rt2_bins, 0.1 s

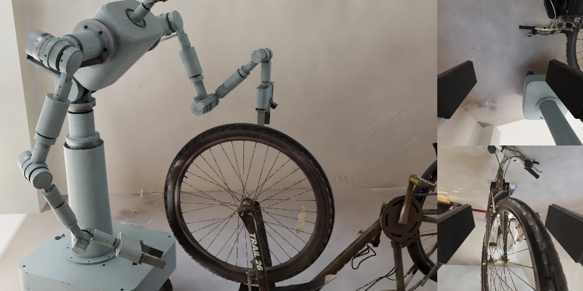R 206 -151 480, 78 42 -46, -53 84 -13, 88. L 450 405 887, -1 0 -100, 1 -100 0, 88. Camera 1006 -1674 1570, -32 88 -34, 94 35 0

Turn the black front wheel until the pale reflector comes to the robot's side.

0 128 131 131 127 127 124 1 128 128 128 128 128 128 4
